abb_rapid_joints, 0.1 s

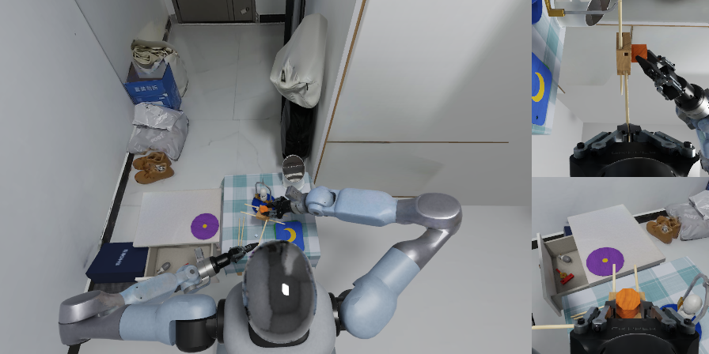R joints 52 41 -95 118 91 -21 -3, 437 18 253, 26 65 -71, 93 -38 -1, 32. L joints 36 -12 49 -118 -128 9 40, 301 55 226, 40 -92 -1, 1 0 100, 3. Camera -81 20 1327, 54 -1 -84, -5 -100 -2
T_ROB_R: MoveAbsJ [51.5,41.4,-95.2,117.6,90.7,-21.2,-3.2], vmax, fine, tool0;
T_ROB_R: g_MoveTo 31.9;
T_ROB_L: MoveAbsJ [36.2,-11.5,48.9,-118.2,-128.0,8.9,39.6], vmax, fine, tool0;
T_ROB_L: g_MoveTo 3.4;

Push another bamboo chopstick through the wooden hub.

T_ROB_R: MoveAbsJ [51.5,41.4,-95.2,117.6,90.8,-21.1,-3.5], vmax, fine, tool0;
T_ROB_R: g_MoveTo 0.0;
T_ROB_L: MoveAbsJ [34.9,-13.2,48.0,-117.0,-129.1,9.6,38.0], vmax, fine, tool0;
T_ROB_L: g_MoveTo 0.0;
